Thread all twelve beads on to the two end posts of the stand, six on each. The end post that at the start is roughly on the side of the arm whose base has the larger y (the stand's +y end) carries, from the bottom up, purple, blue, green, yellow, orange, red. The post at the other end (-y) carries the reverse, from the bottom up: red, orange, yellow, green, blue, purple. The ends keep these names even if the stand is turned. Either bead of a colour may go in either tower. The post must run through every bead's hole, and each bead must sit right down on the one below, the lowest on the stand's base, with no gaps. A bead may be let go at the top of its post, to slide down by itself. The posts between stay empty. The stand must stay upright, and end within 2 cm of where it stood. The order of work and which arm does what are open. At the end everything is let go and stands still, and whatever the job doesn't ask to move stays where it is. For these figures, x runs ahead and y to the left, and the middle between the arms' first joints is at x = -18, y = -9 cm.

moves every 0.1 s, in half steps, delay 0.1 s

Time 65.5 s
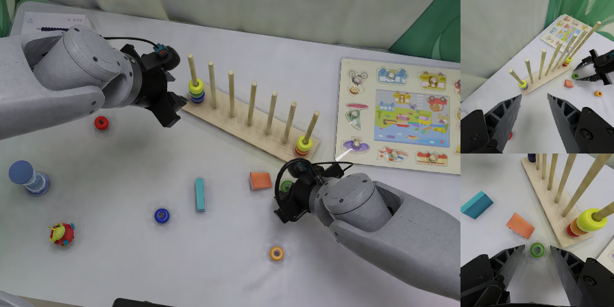C573 R532769311469587539579500562043e605674242 L485723338542587527554500416043e396633286

R500510498
R498510498
R498512500
R498508498
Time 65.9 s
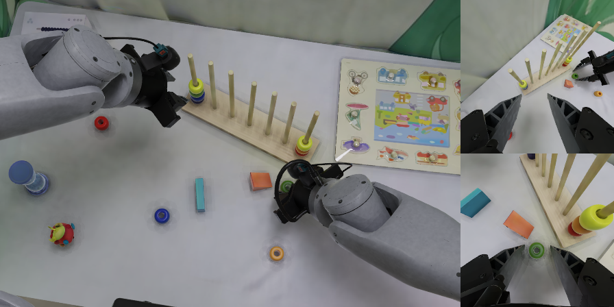C573 R532771311469587539579500562043e604675242 L485723338542587527554500416043e396633286

R500508498
R500512500
R500510498
R498504498500500500460
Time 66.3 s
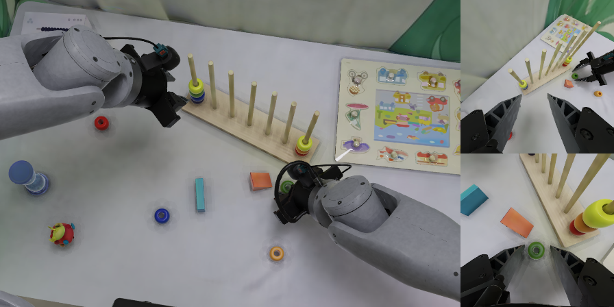C573 R533773311469587539579500562043e604676243 L485723338542587527554500416043e396633286

R498502500500500500460
R498502500500500500471
R500500500500500500473
R500500500500500500473
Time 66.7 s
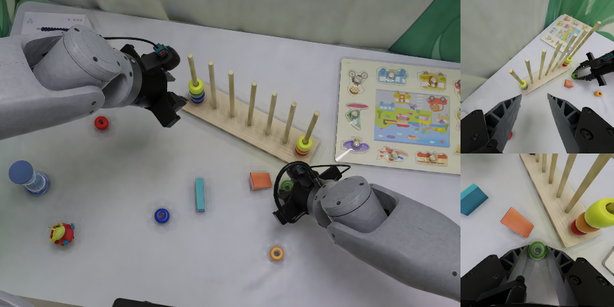C573 R532773311469587539579500562027e604675243 L485723338542587527554500416043e396633287

R500500498500500500473
R500490500 L508506488
R500478500 L516512477
R501456506500504500490 L531524458
R502440510502508500490 L540532449500504500500
R500450510502508500490 L533526454498506500500
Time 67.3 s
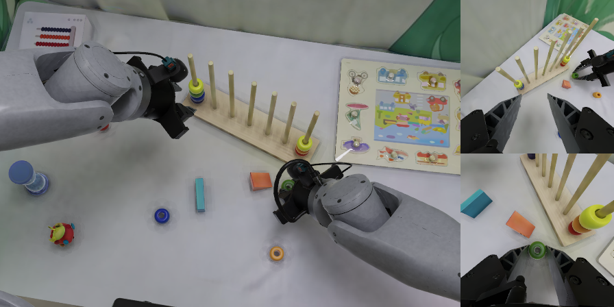C573 R532766311470587539580500560027e605673241 L489727331542586528554501416043e398634288

R501452506502508502490 L531526454498506500500
R503442506502510502490 L536530451
R505436507502512500490 L540538438498506500500e520528525
R501452508502508500490 L529528455498506498500e513526518
